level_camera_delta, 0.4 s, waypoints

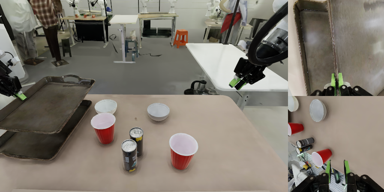R 362 316 561, -54 84 -9, 83 55 13, 30. L -544 417 610, 53 85 -5, 84 -53 -9, 4. Camera 569, 0 55 83, 100 -1 0

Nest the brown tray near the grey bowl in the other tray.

R527501490500500499501 L468525503500504500496
